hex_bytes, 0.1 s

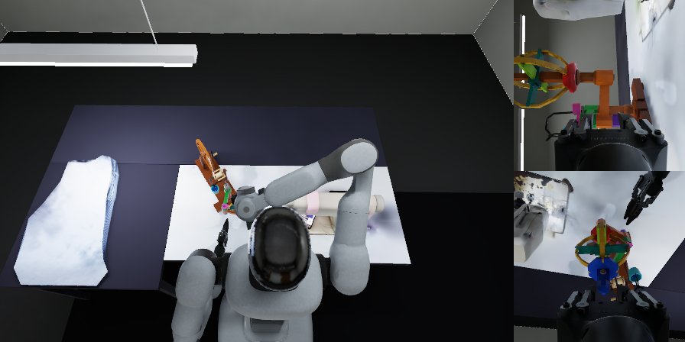R -71 1076 502, -17 84 51, -97 -4 -25, 34. L -145 1313 473, 21 -1 98, -4 100 2, 40. Camera 1427, 0 87 50, 100 0 0

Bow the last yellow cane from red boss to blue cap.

800800800800800800A8E8008008008008008009A9
